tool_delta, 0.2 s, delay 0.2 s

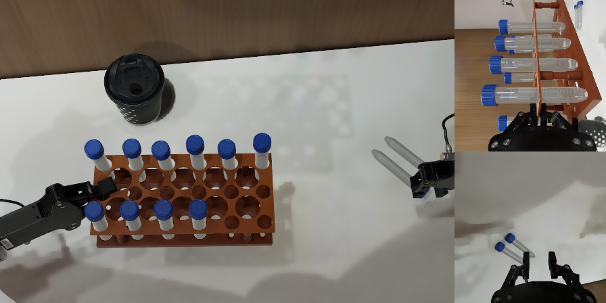R 265 832 333, -24 97 4, -97 -23 -12, 26. L -145 771 307, 90 0 44, -1 100 0, 4. Camera 970, 0 91 42, 100 0 0

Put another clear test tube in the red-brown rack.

R467473531510504463499 L500500500500500500496
